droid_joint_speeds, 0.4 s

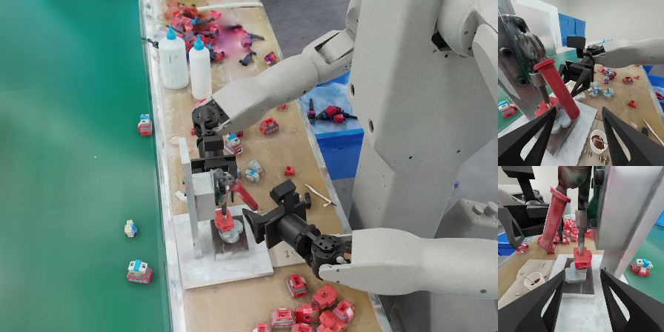R joints -2 -25 26 95 -11 -2 64, 442 14 107, -1 97 -23, 100 1 0, 54. L joints -28 27 -9 -118 12 2 43, 361 74 136, 45 -87 -18, -89 -46 0, 72. Camera 523 835 1027, -13 -70 -71, -98 18 0

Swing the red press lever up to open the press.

[0.00, 0.00, 0.00, 0.00, 0.00, 0.00, 0.00, 0.40, 0.12, -0.09, -0.14, 0.04, -0.11, 0.08, -0.07, 0.20]
